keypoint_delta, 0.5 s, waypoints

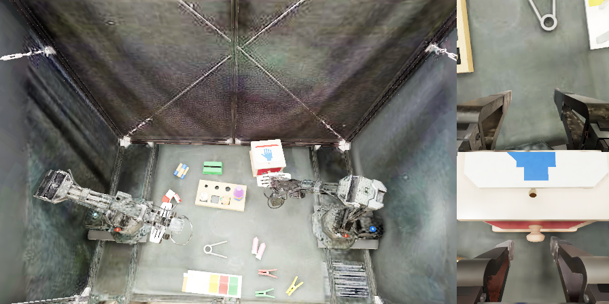R 187 1163 447, -5 87 49, 100 0 9, 44. L -238 1089 189, 33 94 -7, -24 1 -97, 53. Camera 1239, -1 90 44, 100 1 0

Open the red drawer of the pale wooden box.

R500520511495501499504500499 L500500500500500500500500500
